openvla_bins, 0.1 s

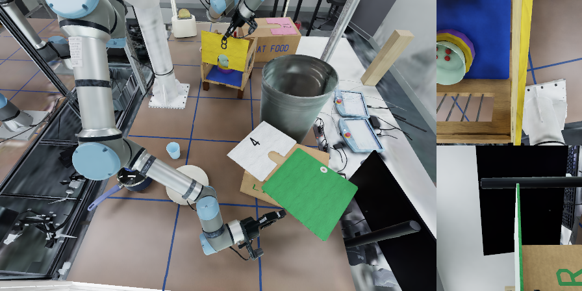R 245 267 750, 93 -30 20, 1 57 82, 24. L 38 -628 1127, -54 30 79, -33 79 -53, 5. Camera 991, 0 -57 -82

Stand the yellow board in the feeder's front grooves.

128 128 128 128 128 128 69 128 129 130 128 128 128 0
